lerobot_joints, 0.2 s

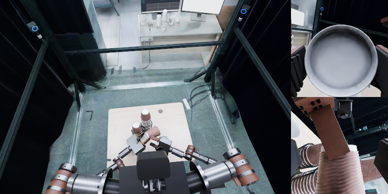R joints -98 65 47 -111 22 1 -78, 285 -34 287, 52 85 -8, 33 -11 94, 72. L joints -70 -91 135 -93 19 -20 -19, 331 8 272, 51 -85 14, -85 -47 24, 61. Camera -83 15 1514, 53 -2 -85, -8 -100 -3
{"right_j1.pos": -97.8, "right_j2.pos": 65.1, "right_j3.pos": 47.2, "right_j4.pos": -110.6, "right_j5.pos": 21.9, "right_j6.pos": 0.6, "right_j7.pos": -78.4, "right_grip.pos": 100, "left_j1.pos": -70.2, "left_j2.pos": -90.8, "left_j3.pos": 134.6, "left_j4.pos": -93.0, "left_j5.pos": 18.5, "left_j6.pos": -20.0, "left_j7.pos": -19.2, "left_grip.pos": 84}

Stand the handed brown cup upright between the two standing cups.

{"right_j1.pos": -93.5, "right_j2.pos": 66.2, "right_j3.pos": 46.1, "right_j4.pos": -106.9, "right_j5.pos": 22.5, "right_j6.pos": 0.6, "right_j7.pos": -77.3, "right_grip.pos": 100, "left_j1.pos": -70.2, "left_j2.pos": -90.9, "left_j3.pos": 134.5, "left_j4.pos": -93.0, "left_j5.pos": 18.5, "left_j6.pos": -20.0, "left_j7.pos": -19.2, "left_grip.pos": 80}
